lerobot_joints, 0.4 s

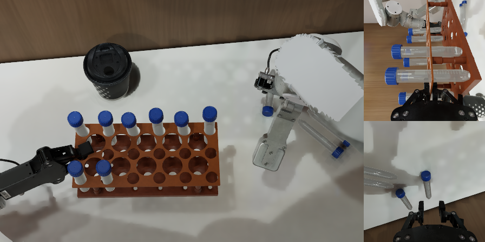R joints 97 15 -124 -46 -8 -30 49, 656 -178 89, 38 -1 -93, 36 92 14, 26. L joints -69 57 92 -74 30 -49 31, 527 150 199, 35 -94 0, 0 1 -100, 4. Camera 208 35 970, 42 -4 -91, -10 -100 0
{"right_j1.pos": 96.9, "right_j2.pos": 15.2, "right_j3.pos": -123.5, "right_j4.pos": -46.1, "right_j5.pos": -7.7, "right_j6.pos": -30.1, "right_j7.pos": 49.3, "right_grip.pos": 37, "left_j1.pos": -69.0, "left_j2.pos": 57.4, "left_j3.pos": 91.5, "left_j4.pos": -73.5, "left_j5.pos": 30.4, "left_j6.pos": -48.9, "left_j7.pos": 30.8, "left_grip.pos": 6}

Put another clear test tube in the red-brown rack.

{"right_j1.pos": 94.6, "right_j2.pos": 11.8, "right_j3.pos": -126.0, "right_j4.pos": -43.4, "right_j5.pos": -12.2, "right_j6.pos": -29.8, "right_j7.pos": 47.4, "right_grip.pos": 36, "left_j1.pos": -69.0, "left_j2.pos": 57.4, "left_j3.pos": 91.5, "left_j4.pos": -73.5, "left_j5.pos": 30.4, "left_j6.pos": -48.9, "left_j7.pos": 30.8, "left_grip.pos": 0}
